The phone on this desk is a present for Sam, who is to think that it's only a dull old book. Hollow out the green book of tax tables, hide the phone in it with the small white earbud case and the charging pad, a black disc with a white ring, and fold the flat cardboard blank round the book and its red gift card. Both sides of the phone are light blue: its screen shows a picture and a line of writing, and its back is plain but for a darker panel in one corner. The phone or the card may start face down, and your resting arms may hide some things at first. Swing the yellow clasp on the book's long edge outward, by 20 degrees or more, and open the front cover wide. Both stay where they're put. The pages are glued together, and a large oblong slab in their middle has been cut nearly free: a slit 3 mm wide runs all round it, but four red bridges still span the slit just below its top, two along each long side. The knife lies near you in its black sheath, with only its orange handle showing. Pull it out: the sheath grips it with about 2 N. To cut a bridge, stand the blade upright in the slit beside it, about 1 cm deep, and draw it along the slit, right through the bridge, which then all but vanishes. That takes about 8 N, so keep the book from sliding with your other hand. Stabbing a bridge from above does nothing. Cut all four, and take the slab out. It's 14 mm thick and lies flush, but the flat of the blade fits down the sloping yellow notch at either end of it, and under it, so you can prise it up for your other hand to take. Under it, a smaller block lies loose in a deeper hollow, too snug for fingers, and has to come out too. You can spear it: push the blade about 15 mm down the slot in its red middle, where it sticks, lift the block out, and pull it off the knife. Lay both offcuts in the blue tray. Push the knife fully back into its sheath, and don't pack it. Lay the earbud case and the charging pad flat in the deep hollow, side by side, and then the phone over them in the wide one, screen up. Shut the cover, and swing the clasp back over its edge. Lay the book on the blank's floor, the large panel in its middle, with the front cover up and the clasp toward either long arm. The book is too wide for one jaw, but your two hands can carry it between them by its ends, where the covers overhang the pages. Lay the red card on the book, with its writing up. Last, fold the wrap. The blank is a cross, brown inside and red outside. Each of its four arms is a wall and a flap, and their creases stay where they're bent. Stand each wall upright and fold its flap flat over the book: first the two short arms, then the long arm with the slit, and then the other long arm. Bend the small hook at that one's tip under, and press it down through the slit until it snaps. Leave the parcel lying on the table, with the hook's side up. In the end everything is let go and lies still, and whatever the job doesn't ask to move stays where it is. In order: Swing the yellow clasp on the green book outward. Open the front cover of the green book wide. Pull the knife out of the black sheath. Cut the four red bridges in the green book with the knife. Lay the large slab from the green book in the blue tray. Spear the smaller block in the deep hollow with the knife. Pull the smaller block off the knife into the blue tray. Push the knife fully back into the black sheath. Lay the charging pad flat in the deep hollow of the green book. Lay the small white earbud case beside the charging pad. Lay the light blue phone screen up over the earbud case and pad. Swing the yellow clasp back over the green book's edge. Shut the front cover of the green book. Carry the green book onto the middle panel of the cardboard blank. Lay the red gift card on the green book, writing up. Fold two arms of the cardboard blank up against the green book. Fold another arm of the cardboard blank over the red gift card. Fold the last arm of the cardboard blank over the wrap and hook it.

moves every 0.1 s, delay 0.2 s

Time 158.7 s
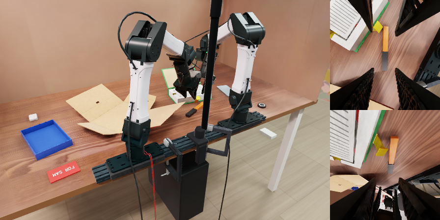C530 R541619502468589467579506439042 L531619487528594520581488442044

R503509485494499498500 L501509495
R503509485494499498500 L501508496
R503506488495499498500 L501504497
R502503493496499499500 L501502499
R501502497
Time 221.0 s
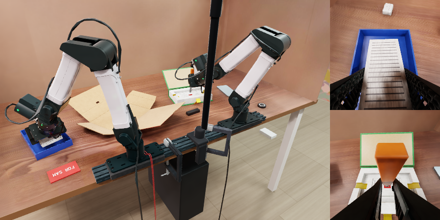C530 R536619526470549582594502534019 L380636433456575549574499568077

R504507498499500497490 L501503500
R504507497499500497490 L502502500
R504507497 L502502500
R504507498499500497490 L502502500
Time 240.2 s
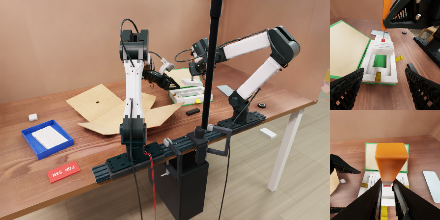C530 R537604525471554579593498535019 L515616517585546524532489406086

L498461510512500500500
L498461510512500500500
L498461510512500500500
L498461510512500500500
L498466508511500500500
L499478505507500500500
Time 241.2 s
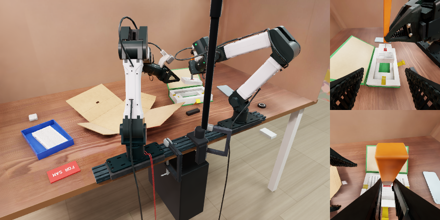C530 R536603525471553579594499535019 L514606519585543529532500405086

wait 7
L510512502501500499494
L518522504501500498494
L521534500496500497500
L525546492489501497500
L524545492487500498500
L521537493487500499500
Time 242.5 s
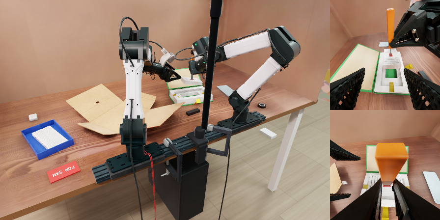C530 R536603525471553579594499535019 L518606524586537534532511406081

L519530494489499500500
L514526494490500500500
L513524494491500500500
L512524495491500500500
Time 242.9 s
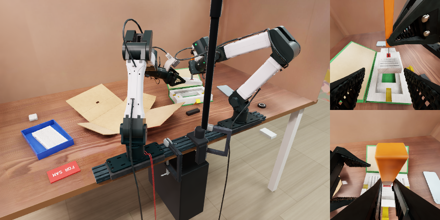C530 R536603525471553579594499535019 L523609524587537533532507406081

L514523496492500501500
L515522497493500501500
L514520499494500501500
L512518499494499500500
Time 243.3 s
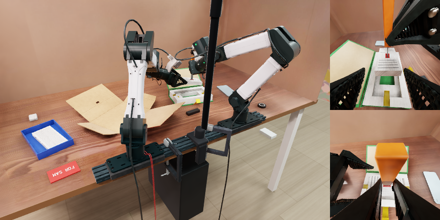C530 R536603525471553579594499535019 L525612524587538532532505406081

L509516499494499500500
L508516498494500501500
L507516496494500501500
L507516496495500501500
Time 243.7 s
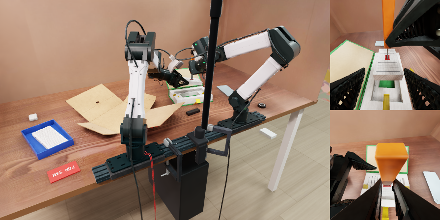C530 R536603525471553579594499535019 L526612525587538532533505406081

L507516496495500501500
L507516496494500501500
L507516496495501500500
L506516496495501500500
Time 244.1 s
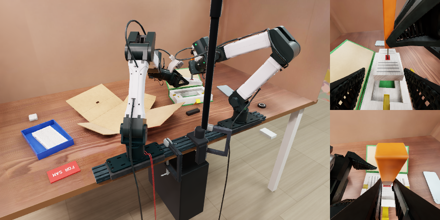C530 R536603525471553579594499535019 L527612525587538533533505406081

L506516496495501500500
L506515496495501500500
L506515495495501500500
L506515496495501500500
L506515496495501500500
L506515495495501500500
L507515495495501500500
L506515496495501500500
L506515496495501500500
L506515496495501500500
L506515496495501500500
L506515496495501500500
L506513496495501500500
L505508496497500500500
L503503498
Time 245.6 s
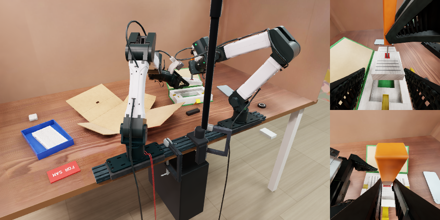C530 R536603525471553579594499535019 L528615525587539531533502406081

L501502498
L500502498
L500503498
L500502498499500501460
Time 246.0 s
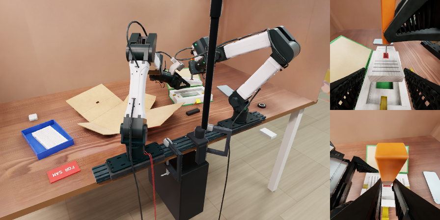C530 R536603525471553579594499535019 L528615524587539531533501406081

L500502498499500501460
L500502498499500501460
L500502499499500501460
L500502499499500501460
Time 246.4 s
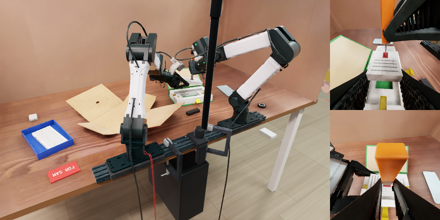C530 R536603525471553579594499535019 L528616524587539530533500405055

L500501499500500501460
R498491502503501502490 L499508498498499502490
R497481505505501504490 L497514497495498503490
R496472507507502506490 L496520496493497504490
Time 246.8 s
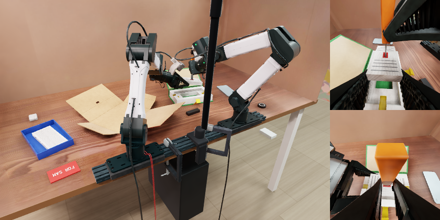C530 R536603525471554579594499535019 L528616524587539530533500405055

R494463509509502508490 L495526494492497505490
R495457510506502507490 L496524494493498504490
R498460508500502503490 L498517494495499502490
R503472501502502501490 L499508495
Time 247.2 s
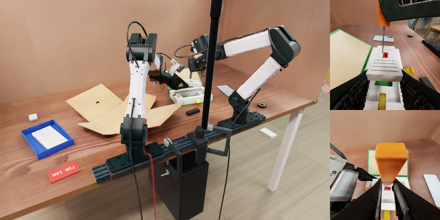C530 R534595528468548582594503535018 L527620524585544530535496406055

R503479497506501504490 L499505494
R506487494508502503490 L500505494
R507492495507502502490 L500505494
R506501496502502498490 L500505494
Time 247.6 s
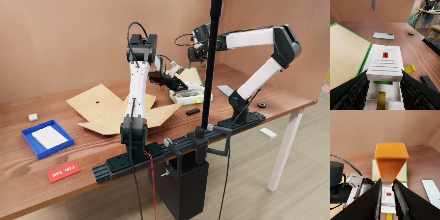C530 R534584528466542584594506534019 L527621524584544530536496407055

R506508498498502495490 L500505494
R505506499497501495490 L500505494
R502498500498501497490 L500504495
R501493502498500498490 L500502496
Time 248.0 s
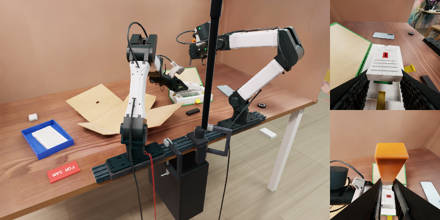C530 R535583527467542585594505534019 L527622523584545530536495407055

R501492502
R500497501
hold
R501503501
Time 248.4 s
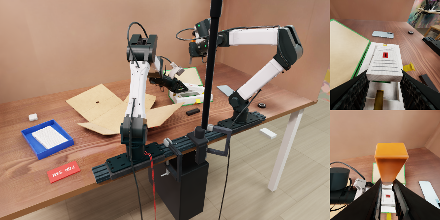C530 R534579527467543584594505534019 L527623523584545529536494407055

R501504500
R502503500 L500498500
R502503500 L500497500
R502503501 L500497500
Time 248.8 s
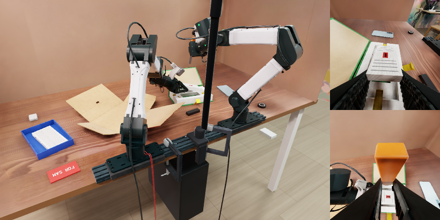C530 R534580527467543584594505534019 L527623522584546529536494407055

R502503501 L500497500
R502503501 L500497500
R502503501 L500497500
R502502501 L500497500
R502503500 L500497500
R501502500 L500497500
R501502500 L500497500
R501502500 L500497500
R501502500 L500497500
R501502500 L500497501
R501502500 L500497501
R501502500 L500497501
L500497501
R501502500 L500497501
R501502500 L500497501
R501502500 L500497501
L500497501
L500497501
L500482500
L500467500
L500461503503500499490
R501497501 L501450508507500499490
R501492501 L501447508506500499490
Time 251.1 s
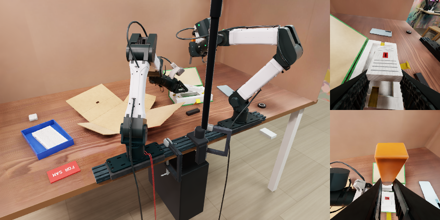C530 R534580527467544584594504534019 L527620520584547527536490407055

R500490501 L501455507505500499490
R501491499497503503490 L489465499505495499490
R504499497492505504490 L476476490504490500490
R505502496489508507490 L465485481501486500490
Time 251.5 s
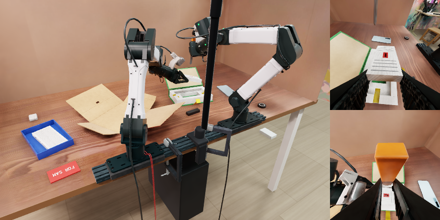C530 R535580527469546583594502534018 L527607521584546529536493407055

R503499498493507508490 L471494488499488500490
R502498498493507510490 L467497490498486501490
R504501496491508509490 L464499487498485501490
R504503495488508510490 L458497482498483501490
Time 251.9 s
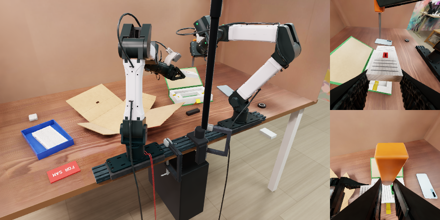C530 R537582525473554580596507528019 L520602515581545538545495411055

R501500497492506510490 L467495491499487500490
R500500497492507510490 L467495490499486500490
R501502496490507509490 L465498487499485500490
R503504495488509510490 L458498481498483501490
